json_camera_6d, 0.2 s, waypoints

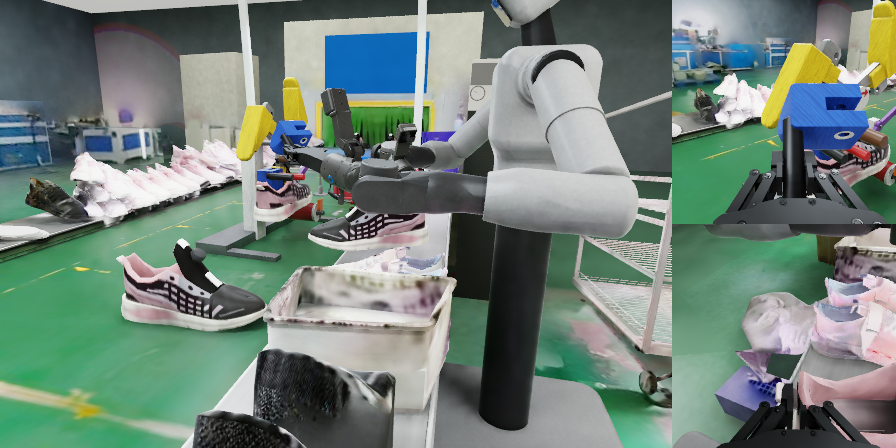R 196 -51 972, 17 49 -85, -98 10 -14, 4. L -91 -153 903, -60 -35 72, 79 -14 60, 17. Camera 328, 1 -97 -25
{"right": {"position": [0.196, -0.051, 0.972], "rotation": [-0.019, -0.865, -0.502, -0.985, 0.103, -0.140], "gripper": 0.004}, "left": {"position": [-0.091, -0.153, 0.903], "rotation": [0.105, -0.926, -0.363, 0.789, -0.144, 0.597], "gripper": 0.017}}

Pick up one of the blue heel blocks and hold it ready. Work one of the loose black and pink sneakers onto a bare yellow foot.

{"right": {"position": [0.208, -0.085, 0.993], "rotation": [0.101, -0.859, -0.502, -0.989, -0.031, -0.146], "gripper": 0.000}, "left": {"position": [-0.091, -0.153, 0.903], "rotation": [0.106, -0.925, -0.364, 0.790, -0.144, 0.597], "gripper": 0.000}}
